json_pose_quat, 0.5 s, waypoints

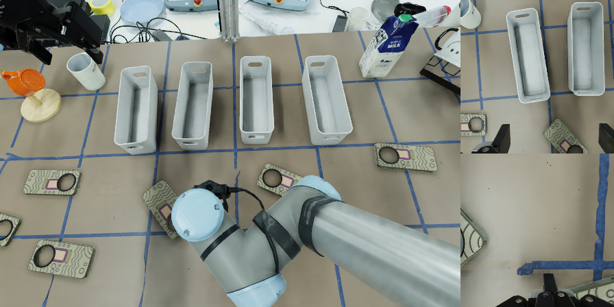R 299 52 19, 1 0 -100, 1 -100 0, 0. L 551 259 384, 16 -2 -99, -6 -100 1, 88. Camera 224 -14 693, 42 4 -91, -2 -100 -5
{"right": {"position": [0.299, 0.052, 0.019], "rotation": [0.002, -1.000, -0.003, -0.004], "gripper": 0.000}, "left": {"position": [0.551, 0.259, 0.384], "rotation": [0.006, 0.996, -0.029, 0.080], "gripper": 0.088}}

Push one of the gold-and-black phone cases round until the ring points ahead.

{"right": {"position": [0.218, 0.034, 0.019], "rotation": [0.002, -1.000, 0.002, -0.004]}}
